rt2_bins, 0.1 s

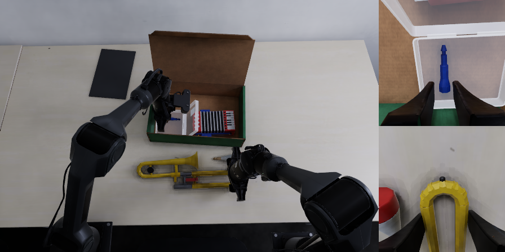R 209 -121 15, -1 15 -99, -100 -8 0, 55. L 414 113 26, 0 0 -100, -100 -1 0, 24. Camera 9 -2 911, 39 3 -92, 5 -100 -1

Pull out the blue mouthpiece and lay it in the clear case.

0 128 128 128 128 128 128 218 128 128 134 128 128 128 181
